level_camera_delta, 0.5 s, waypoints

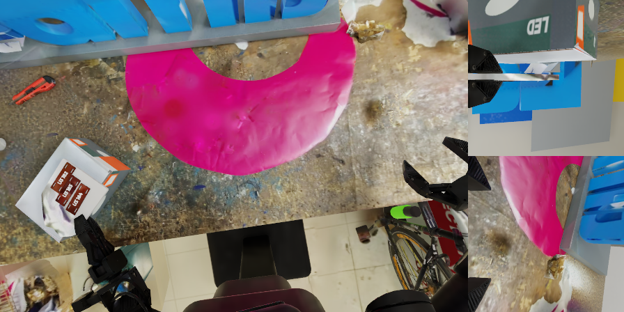R 403 693 28, -41 58 70, 87 0 50, 103. L -434 695 -159, -52 0 85, 0 -100 -1, 7. Camera 852, -6 100 1, 100 6 0

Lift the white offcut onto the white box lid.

L503518500499501500493
